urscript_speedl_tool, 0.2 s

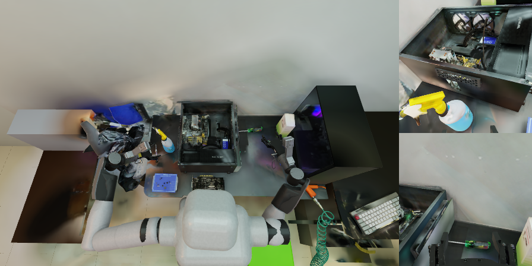R 370 992 427, -23 28 93, 97 2 23, 70. L -273 1071 374, 60 67 45, 41 22 -88, 70. Camera 1282, -2 91 41, 100 2 0

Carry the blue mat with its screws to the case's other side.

speedl(in_tool([0.000, 0.000, 0.000, 0.00, 0.00, 0.00]), a=5) # right
rq_move(0) # right
speedl(in_tool([-0.103, 0.151, 0.107, -0.59, -0.03, 0.52]), a=5) # left
rq_move(0) # left
